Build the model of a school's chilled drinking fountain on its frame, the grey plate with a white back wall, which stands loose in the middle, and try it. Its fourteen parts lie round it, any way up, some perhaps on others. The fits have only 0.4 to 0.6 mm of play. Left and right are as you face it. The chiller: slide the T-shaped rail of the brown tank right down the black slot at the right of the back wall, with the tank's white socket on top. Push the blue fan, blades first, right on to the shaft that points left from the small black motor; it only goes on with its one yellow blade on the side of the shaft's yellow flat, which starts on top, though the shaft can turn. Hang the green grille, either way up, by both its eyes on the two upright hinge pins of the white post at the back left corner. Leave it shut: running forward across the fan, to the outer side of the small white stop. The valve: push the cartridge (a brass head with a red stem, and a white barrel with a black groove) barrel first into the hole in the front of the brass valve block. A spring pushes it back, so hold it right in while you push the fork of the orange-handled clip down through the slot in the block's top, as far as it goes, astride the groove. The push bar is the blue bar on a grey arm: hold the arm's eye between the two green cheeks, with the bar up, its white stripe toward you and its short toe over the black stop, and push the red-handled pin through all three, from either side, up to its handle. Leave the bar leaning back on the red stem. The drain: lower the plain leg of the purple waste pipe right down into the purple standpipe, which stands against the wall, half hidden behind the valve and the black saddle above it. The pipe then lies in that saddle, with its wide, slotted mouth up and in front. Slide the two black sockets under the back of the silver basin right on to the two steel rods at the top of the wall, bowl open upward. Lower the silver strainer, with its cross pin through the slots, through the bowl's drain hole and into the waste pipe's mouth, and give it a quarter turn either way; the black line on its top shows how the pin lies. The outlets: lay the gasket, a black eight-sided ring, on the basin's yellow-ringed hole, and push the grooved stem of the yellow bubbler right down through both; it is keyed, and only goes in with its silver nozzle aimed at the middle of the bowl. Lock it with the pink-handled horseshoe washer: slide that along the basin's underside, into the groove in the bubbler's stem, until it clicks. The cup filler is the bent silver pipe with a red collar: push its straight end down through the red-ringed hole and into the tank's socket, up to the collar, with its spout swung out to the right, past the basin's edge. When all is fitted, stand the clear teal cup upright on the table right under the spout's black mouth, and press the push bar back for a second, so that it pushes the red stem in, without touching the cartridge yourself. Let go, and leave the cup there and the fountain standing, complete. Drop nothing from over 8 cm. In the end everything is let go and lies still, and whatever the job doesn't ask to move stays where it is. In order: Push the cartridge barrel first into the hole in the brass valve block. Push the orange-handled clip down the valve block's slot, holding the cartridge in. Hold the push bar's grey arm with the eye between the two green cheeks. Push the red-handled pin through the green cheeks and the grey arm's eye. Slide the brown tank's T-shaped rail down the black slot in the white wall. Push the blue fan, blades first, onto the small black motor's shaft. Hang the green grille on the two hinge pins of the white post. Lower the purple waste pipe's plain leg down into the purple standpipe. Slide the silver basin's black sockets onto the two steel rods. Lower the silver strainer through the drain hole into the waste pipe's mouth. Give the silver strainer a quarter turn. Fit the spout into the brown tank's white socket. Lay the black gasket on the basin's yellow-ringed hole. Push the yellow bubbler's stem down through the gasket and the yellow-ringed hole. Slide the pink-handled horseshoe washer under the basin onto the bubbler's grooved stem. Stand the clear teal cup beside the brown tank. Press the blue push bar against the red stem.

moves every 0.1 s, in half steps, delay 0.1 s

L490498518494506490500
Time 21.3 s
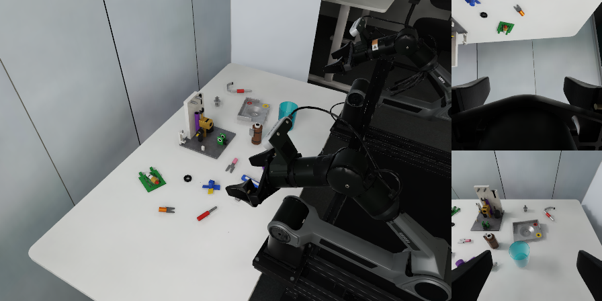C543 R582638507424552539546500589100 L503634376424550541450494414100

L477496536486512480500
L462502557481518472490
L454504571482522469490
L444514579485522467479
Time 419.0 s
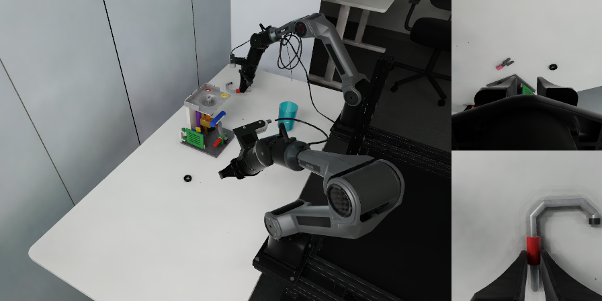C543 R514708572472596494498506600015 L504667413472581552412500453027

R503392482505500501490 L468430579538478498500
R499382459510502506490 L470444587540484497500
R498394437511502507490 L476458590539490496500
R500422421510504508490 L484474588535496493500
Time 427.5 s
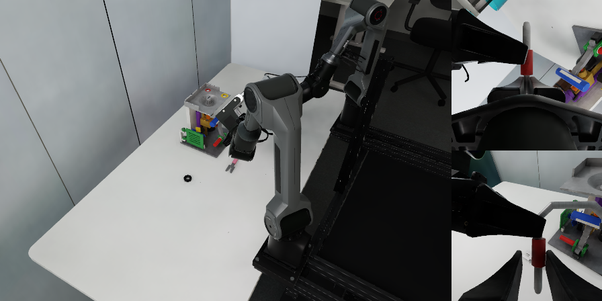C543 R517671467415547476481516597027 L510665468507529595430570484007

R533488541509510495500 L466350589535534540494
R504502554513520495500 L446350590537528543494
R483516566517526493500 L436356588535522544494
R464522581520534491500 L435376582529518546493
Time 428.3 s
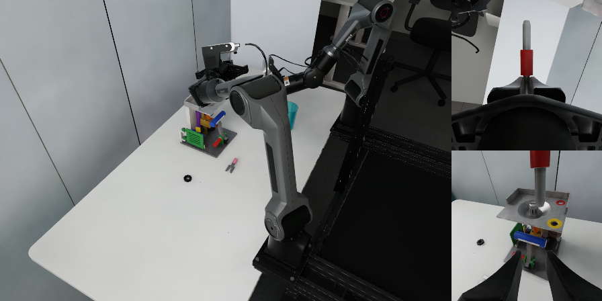C543 R511664492411543513517506598028 L498631496533515593407525529008

R480506569512528497500 L426496564501502541494
R489506541508516498500 L433516560500500535494
R494504522505508497500 L437532555498500529494
R497504511 L454540541499498519494
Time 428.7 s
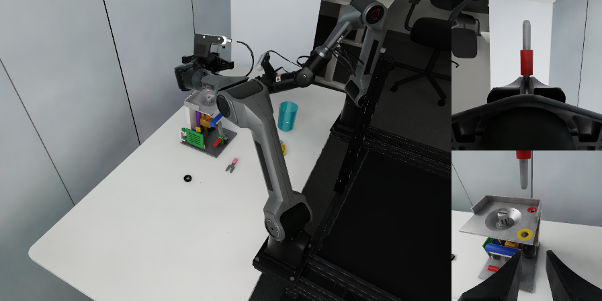C543 R508664501414542527531501595028 L488632507533522592406503533008

R497504506 L468542525499498510494
R499504505 L480534514
R498504504 L483524507
R499504503 L483516503504496502494
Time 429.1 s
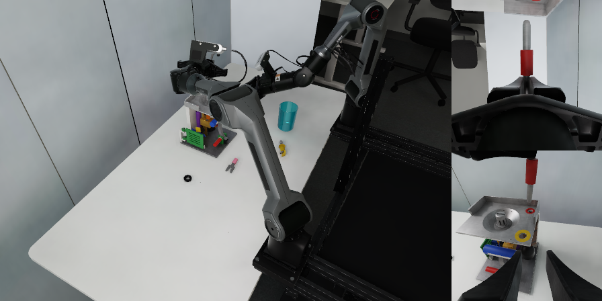C543 R507664502414542528532500595028 L484641510532526591406499534007

R499504503 L483514503505496501494
L485512502504494500494
L487512501503494498494
L489506502502496496494
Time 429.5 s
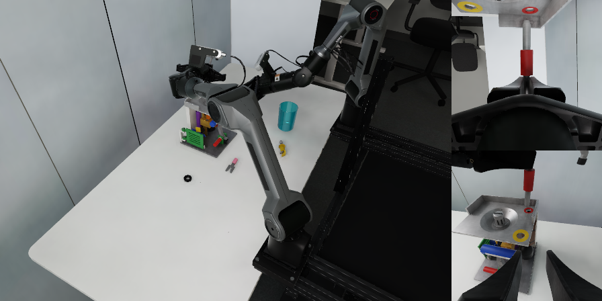C543 R507664503414543529532500595028 L483644510532526591406496534007

L489500502
L491496501
L492490502
L494490501
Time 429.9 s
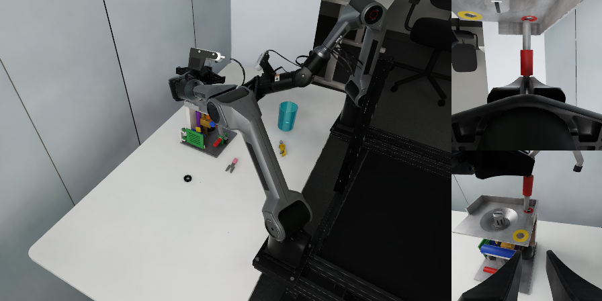C543 R507664503414543529532500595028 L482646510531527591406497533007

L494488501
L495490503
L497494502
L498496501
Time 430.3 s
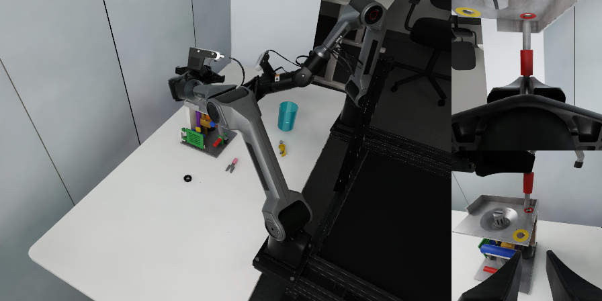C543 R507664503414543529532500595028 L482645511531525592405498532007

L498496501
hold
hold
L503490498511500498494
L508480498522500494494
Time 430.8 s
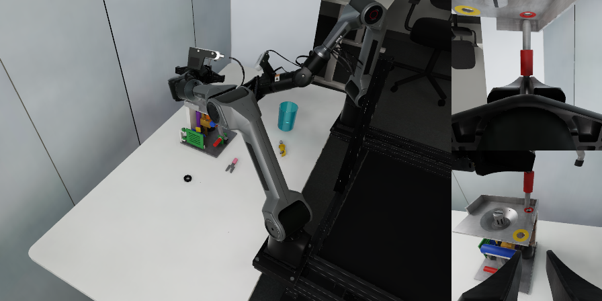C543 R507664503414543529532500595028 L482645511531524592405498532007

L508484498518500494494
L510488497511502496494
L507496496
L504504495
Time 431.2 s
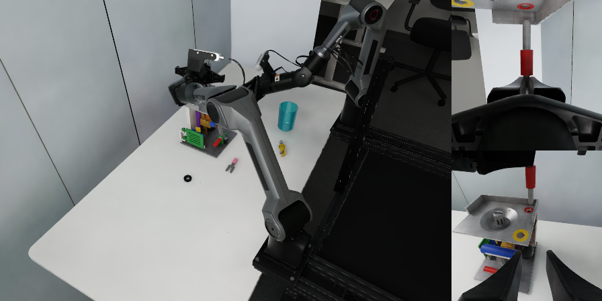C543 R507664503414543529532500595028 L481643511529516594405497530007

L501508495
L500512493
L504512495
L505508497
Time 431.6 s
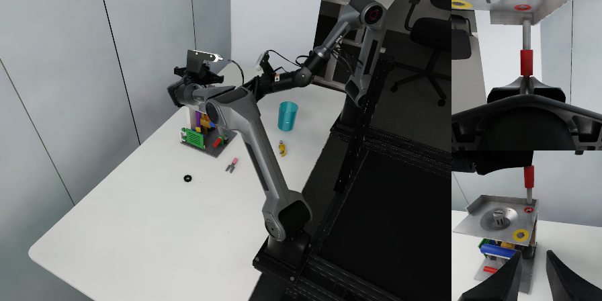C543 R507664503414543529532500595028 L480643511529516594405496530007

L508506498
L508506498
L510504497
L510504497
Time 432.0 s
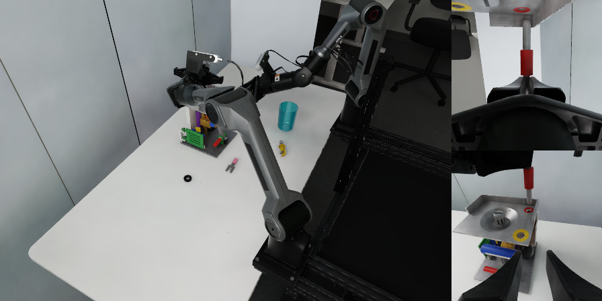C543 R507664503414543529532500595028 L480644510529516594405496530007

L508504498
L503504498
L502504499
hold
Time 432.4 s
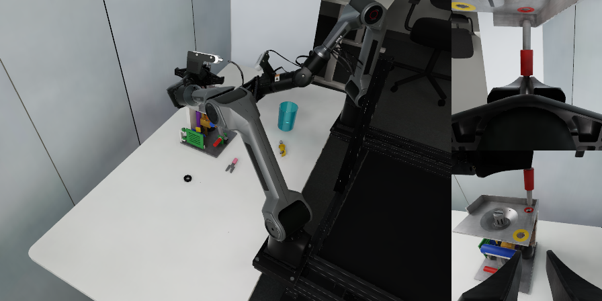C543 R507664503414543529532500595028 L481644510531515594405497532007

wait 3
L500502500
L500504500
L498508501
L498510501
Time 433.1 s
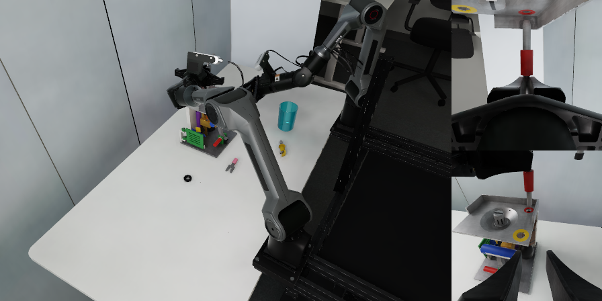C543 R507664503414543529532500595028 L481645510531515594405497532007

L498508501
hold
L500500500
L500500500
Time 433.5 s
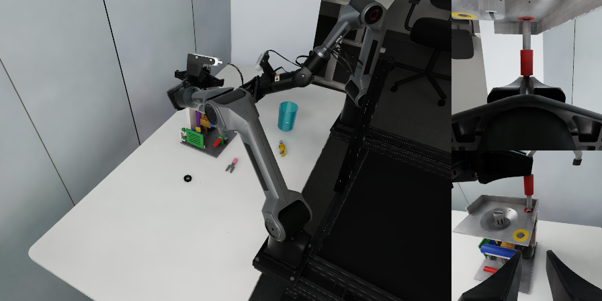C543 R507664503414543529532500595028 L481646510531516594405498532007

L500502500
L500506500
L500508500
L500512500
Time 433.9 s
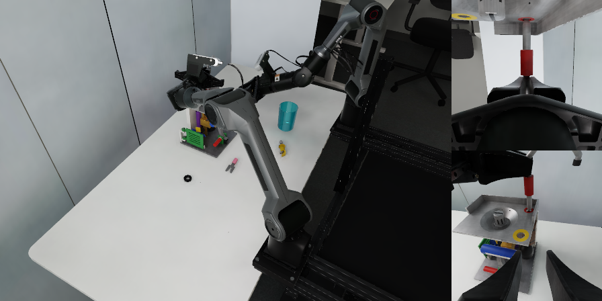C543 R507664503414543529532500595028 L481647510531515594405497532007

L500508500
L500504500
hold
hold
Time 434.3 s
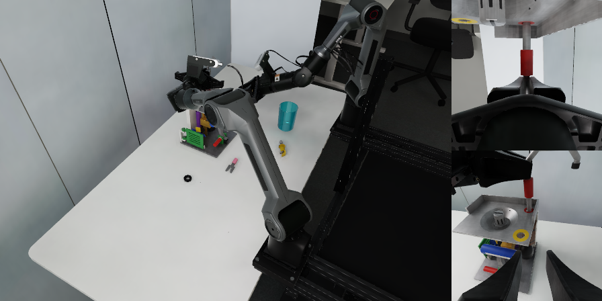C543 R507664503414543529532500595028 L481648510531515594405497532007

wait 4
L501508502
L501512502
L499518503
L498524504
L498530504
L499534503
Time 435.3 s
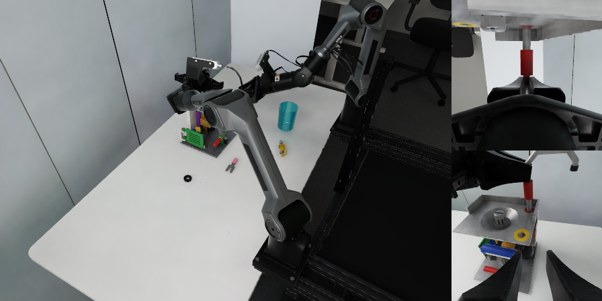C543 R507664503414543529532500595028 L481649510531514594405498532007

L499528503
L499520503
L498512501
L498506501
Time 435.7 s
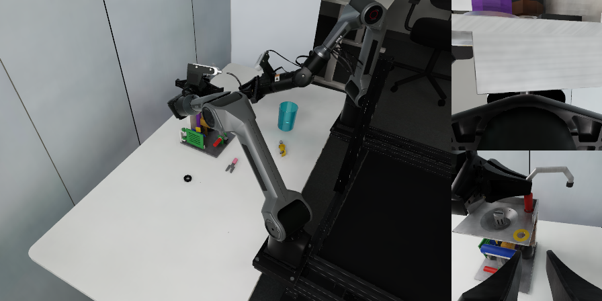C543 R507664503414543529532500595028 L481654510531515594405499532007

L498510501
L498514501498498501494
L497520499496498500494
L497524499494498501494
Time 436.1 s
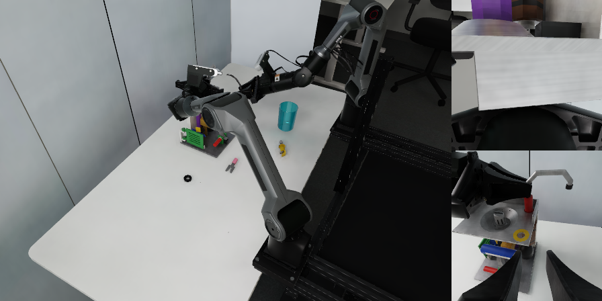C543 R507664503414543529532500595028 L481655510531515594405499532007

L497524499494498501494
L497522499494498501494
L498510501497498502494
L498498501499498503494
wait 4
L498498501501498502514
L498494501500500500510
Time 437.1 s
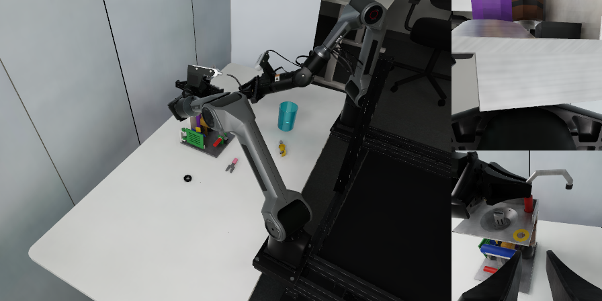C543 R507664503414543529532500595028 L481655510531515594405498531008

L498494501500500500506
L501492502
L501490502
L501490502
L501490502
